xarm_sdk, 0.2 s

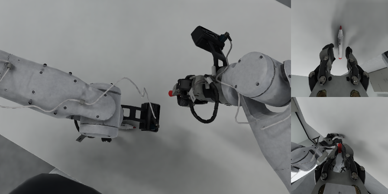R 399 8 179, -20 54 -82, 28 -77 -58, 10. L 271 120 24, 1 0 -100, -90 -43 -1, 34. Camera 218 -14 1045, 15 9 -98, 50 -87 0
right.set_servo_cartesian([399.0, 8.3, 178.8, -144.8, 0.3, 20.2])
right.set_gripper_position(74)
left.set_servo_cartesian([271.4, 119.7, 24.2, -179.7, -0.2, -64.4])
left.set_gripper_position(240)

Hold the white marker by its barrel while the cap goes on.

right.set_servo_cartesian([399.1, 8.2, 178.8, -144.8, 0.3, 20.1])
right.set_gripper_position(0)
left.set_servo_cartesian([270.4, 120.6, 12.9, -179.8, -0.1, -64.5])
left.set_gripper_position(230)
